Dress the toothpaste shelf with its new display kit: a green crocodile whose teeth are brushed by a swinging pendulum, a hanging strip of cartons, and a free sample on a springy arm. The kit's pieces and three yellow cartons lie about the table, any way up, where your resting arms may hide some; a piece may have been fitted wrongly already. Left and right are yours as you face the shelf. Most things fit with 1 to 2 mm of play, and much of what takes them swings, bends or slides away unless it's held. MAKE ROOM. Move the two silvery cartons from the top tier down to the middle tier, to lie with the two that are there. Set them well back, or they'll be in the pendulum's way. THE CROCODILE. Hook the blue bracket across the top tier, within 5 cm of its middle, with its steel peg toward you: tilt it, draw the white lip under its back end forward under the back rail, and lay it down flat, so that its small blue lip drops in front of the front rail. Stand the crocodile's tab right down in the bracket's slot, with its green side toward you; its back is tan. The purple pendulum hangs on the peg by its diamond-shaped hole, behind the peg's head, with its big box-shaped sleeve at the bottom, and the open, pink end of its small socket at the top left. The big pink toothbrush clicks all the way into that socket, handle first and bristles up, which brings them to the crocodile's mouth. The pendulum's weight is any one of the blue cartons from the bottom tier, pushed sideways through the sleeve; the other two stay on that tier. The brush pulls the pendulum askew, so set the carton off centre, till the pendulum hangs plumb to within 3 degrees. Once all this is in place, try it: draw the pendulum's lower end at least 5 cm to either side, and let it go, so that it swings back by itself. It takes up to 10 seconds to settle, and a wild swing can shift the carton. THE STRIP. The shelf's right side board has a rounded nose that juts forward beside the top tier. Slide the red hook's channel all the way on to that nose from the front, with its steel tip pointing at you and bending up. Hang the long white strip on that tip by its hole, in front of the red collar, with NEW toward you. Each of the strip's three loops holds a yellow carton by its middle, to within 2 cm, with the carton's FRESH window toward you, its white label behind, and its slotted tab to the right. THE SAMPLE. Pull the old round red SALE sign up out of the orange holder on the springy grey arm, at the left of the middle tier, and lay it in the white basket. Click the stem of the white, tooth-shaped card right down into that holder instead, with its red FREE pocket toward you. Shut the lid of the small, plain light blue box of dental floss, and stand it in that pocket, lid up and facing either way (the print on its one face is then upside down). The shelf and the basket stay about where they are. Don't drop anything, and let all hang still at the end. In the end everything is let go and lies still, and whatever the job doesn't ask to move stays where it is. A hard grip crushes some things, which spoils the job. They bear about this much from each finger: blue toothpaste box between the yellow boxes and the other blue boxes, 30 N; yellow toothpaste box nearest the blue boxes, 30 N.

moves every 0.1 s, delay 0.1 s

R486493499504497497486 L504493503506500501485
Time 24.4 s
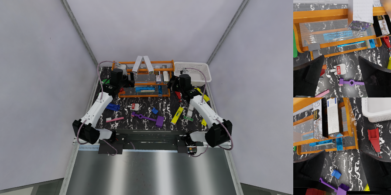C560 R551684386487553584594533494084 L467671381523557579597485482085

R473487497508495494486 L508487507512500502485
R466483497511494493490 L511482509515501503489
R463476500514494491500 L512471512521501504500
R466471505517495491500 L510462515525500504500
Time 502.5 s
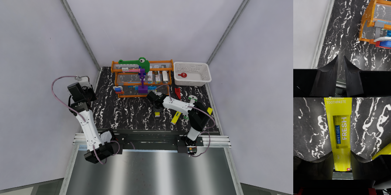C560 R519728346501595531600498503037 L409667351482562576598501522014

R470507503502512498490
R462507503503512497490
R470508503503510497490
R471508503503509498490
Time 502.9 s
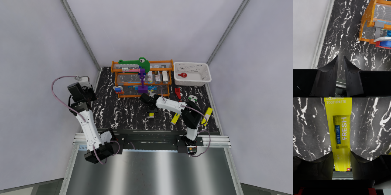C560 R508729344501596530600499498037 L409667351482562576598501522014

R471508505503510498490
R463508506504510499490
R466508506504509498490
R473514503504507497490
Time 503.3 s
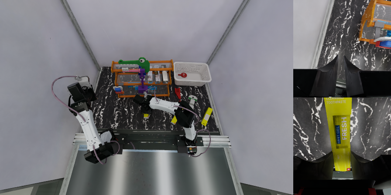C560 R497730343501596529600501493037 L409667351482562576598501522014

R480516504503507496490
R487516507504506496490
R491519510504506497490
R496520511505505498490
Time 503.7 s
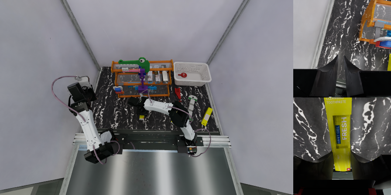C560 R490733341502596528600501491037 L409667351482562576598501522014

R496520514506505499490
R497518514506504499490
R501521512505504497490
R505523509504504495490
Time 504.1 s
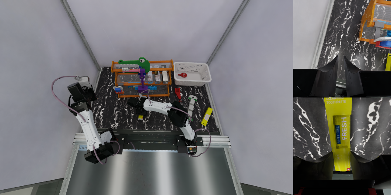C560 R488734342499595530599504490037 L409667351482562576598501522014

R507526508503504494490
R508526508503504494490
R508526508503504494490
R507524508503504495490
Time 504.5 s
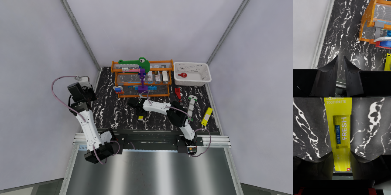C560 R488737342500596529599503490037 L409667351482562576598501522014

R506521508503503495490
R506518508504503496490
R506517508504503496520
R506516508504503496520
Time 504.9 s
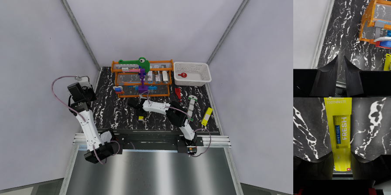C560 R489739341501596529599502490038 L409667351482562576598501522014

R506514509504503496517
R506514508503503495500
R507514508503503495500
R507514508503503495500
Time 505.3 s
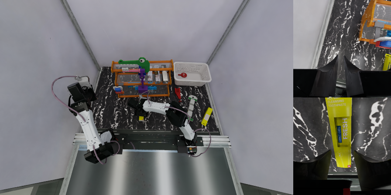C560 R488739342500596530599503490056 L409667351482562576598501522014

R507514508503503495500
R507514508503503495500
R507514508503503495500
R506513507503503495500
R505510505502503497500
R502504504501502499500
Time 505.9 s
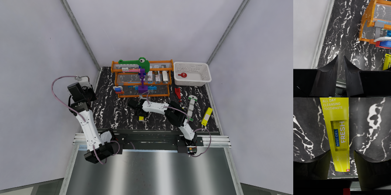C560 R490742343504595531599499489056 L409667351482562576598501522014

R501500503
R500500502
hold
hold
R500500502
R500500502
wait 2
R503487494500501498500
R506474487499501497500
R508462486499501498511
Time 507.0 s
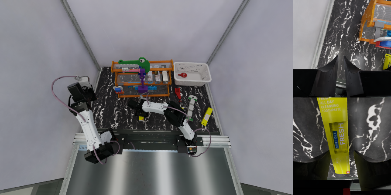C560 R490742343506595531599498487056 L409667351482562576598501522014

R506451487500500501511
R516450494500501503508
R528453500500502504500
R539461504499504503500
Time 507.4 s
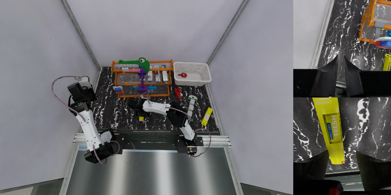C560 R493735340508595531599496486067 L409667351482562576598501522014

R539476502497503500500
R540482501496502499500
R540484498495501499500
R546482496495500499500
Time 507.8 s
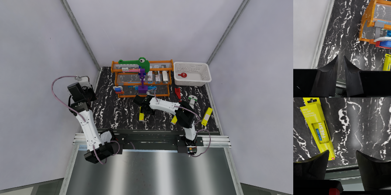C560 R505728343510595530598496480067 L409667351482562576598501522014

R535480497496500501500
R535480498496499501500
R537482497496499501500
R545484496495499500500
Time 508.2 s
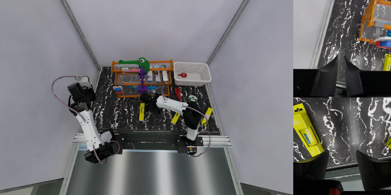C560 R516724344511595528597496476067 L409667351482562576598501522014

R535486496496499501500
R535487495496499502500
R536491493496499502500
R544493492496499501500
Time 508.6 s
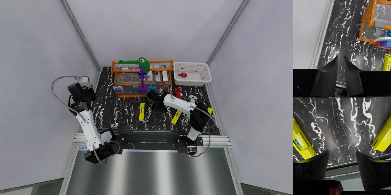C560 R528722345513596526596494472067 L409667351482562576598501522014

R532492495497499502500
R531493495499498503500
R532497494499498503500
R542501493498499503500
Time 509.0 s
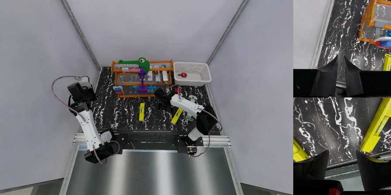C560 R540721345515596525595494469067 L409667351482562576598501522014

R530498496499499503500
R528498497500498504500
R528500496500497504500
R538502494499498503500
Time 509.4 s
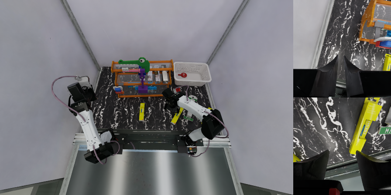C560 R552722344515596524593494465067 L409667351482562576598501522014

R530499496500499503500
R528499496500497503500
R529501496500497504500
R537503495500498504500
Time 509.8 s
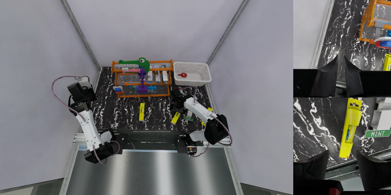C560 R564723343516596523592494461067 L409667351482562576598501522014

R529501496500498503500
R526500497501496503500
R528501498501495504500
R536503497501497504500
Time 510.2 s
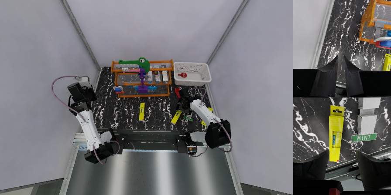C560 R575724342517596522590494457067 L409667351482562576598501522014

R528502498501497503500
R525501499502495503500
R527502500502495503500
R536503500502497504500
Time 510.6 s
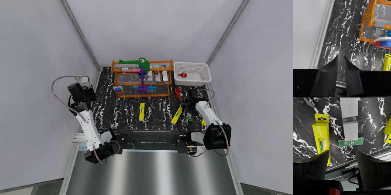C560 R587725341517596520588494453067 L409667351482562576598501522014

R528501500503496503500
R526501502503494503500
R528502502503494503500
R536503502503496502500
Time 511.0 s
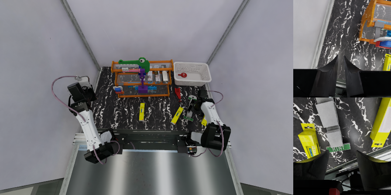C560 R599725340518596520586495449067 L409667351482562576598501522014

R529504502503496502500
R528504503502495502500
R530503504503496502500
R536503503502498502500
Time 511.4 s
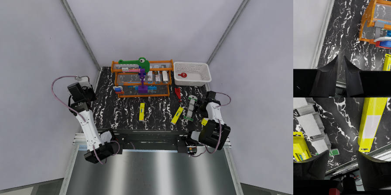C560 R610727338518597519584495446067 L409667351482562576598501522014

R531500506504498502500
R527496511505496501500
R524493514507495500500
R524492514507496500500
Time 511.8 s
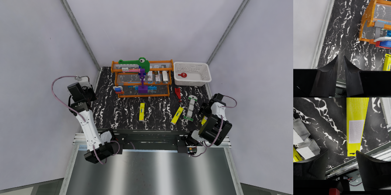C560 R619730335517597515581494442067 L409667351482562576598501522014

R521493513506497500500
R517493513506497501500
R514493513506496501500
R513493512506496501500
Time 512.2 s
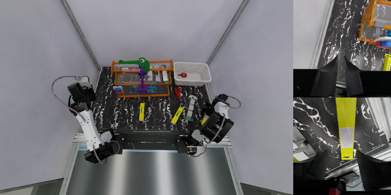C560 R625730335518597514580494441067 L409667351482562576598501522014

R513493512506497500500
R513493513506497500500
R513493513506497500500
R510493513506497500500
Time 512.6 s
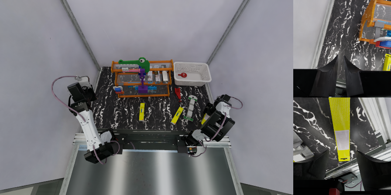C560 R628731335517597514580494440067 L409667351482562576598501522014

R507492513506496500500
R504492513506496500500
R504492513506496500500
R504492513506496500500
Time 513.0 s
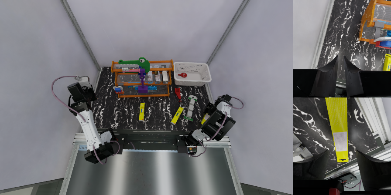C560 R629731335518597514580494440067 L409667351482562576598501522014

R504492513506496500500
R504492513506496500500
R504492513506496500500
R504492513506496500500
R503493511505497500500
R502495508504498501500
R501495507504498501500
